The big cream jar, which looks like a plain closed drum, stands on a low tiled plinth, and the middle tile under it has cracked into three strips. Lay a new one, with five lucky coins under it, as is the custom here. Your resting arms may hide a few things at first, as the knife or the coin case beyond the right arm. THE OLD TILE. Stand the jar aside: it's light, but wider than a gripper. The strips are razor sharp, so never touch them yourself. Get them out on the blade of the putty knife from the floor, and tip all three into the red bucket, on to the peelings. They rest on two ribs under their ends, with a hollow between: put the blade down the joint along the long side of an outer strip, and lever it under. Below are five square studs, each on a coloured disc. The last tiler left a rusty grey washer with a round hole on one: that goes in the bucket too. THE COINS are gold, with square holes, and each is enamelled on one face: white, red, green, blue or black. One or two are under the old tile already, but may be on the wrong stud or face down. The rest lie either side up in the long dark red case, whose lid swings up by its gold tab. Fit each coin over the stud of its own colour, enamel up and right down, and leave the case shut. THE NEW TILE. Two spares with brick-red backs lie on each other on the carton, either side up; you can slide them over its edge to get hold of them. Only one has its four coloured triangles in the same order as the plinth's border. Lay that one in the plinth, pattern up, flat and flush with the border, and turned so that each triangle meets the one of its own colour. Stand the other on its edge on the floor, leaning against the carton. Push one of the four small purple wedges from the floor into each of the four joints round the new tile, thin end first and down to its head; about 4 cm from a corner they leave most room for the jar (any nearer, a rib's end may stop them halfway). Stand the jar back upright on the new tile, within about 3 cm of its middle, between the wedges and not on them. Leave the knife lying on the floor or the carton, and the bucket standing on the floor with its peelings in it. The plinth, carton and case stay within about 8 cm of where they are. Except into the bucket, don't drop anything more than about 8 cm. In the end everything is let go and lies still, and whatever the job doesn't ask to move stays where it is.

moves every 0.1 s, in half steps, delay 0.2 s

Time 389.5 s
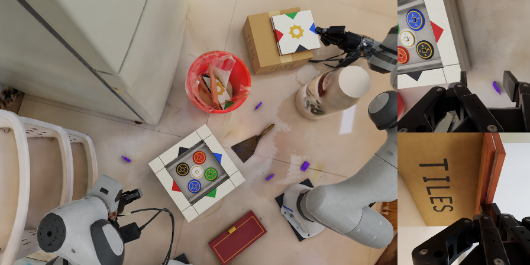C582 R635745391406500534500400501007e659670282 L458711226523597508410524464048e497609119

hold
R500494500
R500490500
R510490503
R520494504
R527496504
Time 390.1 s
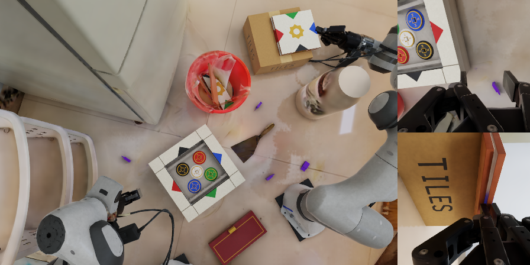C582 R635744391406500534500400501007e660671282 L458712226523597508410524464048e497610119

R527496502
R526496503
R526496503
R514500501
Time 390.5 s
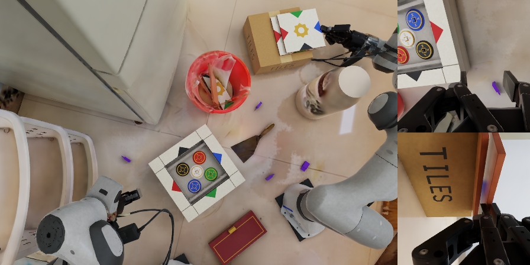C582 R641744393406501535500400501007e661674282 L458712226523597508410524464048e497609119

R504506498
R497504497502498501514
R498500499502498501513
R500500497500498500513
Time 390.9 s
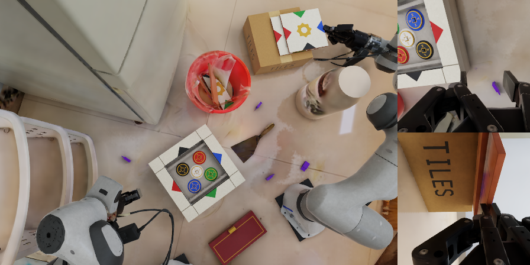C582 R643745393406500535500400501007e662676282 L458712226523597508410524464048e497609119

hold
hold
hold
hold
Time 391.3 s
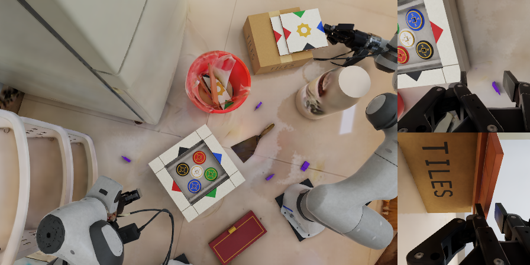C582 R643744393406500534501400501020e662677282 L458712226523597508410524464048e497609119

hold
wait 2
R484500497
R469500493
R467500493
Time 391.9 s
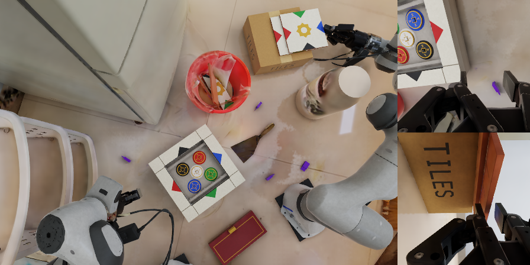C582 R643745393406500534500400501020e662676282 L458712226523597508410524464048e497609119

R475498495
R491498498500502500492
R498500499500502500492
R502498501500502500482
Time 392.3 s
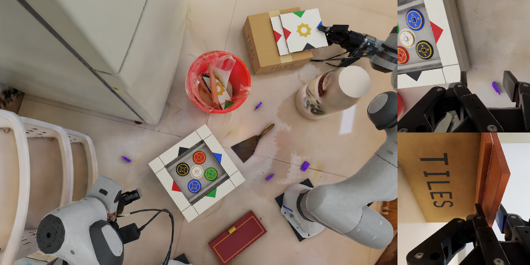C582 R637745391406500533500400501018e661673282 L458712226523597508410524464048e497609119

R502498501502502501488
R500498500500500500491
R500498500500500500492
R500498500500500500492
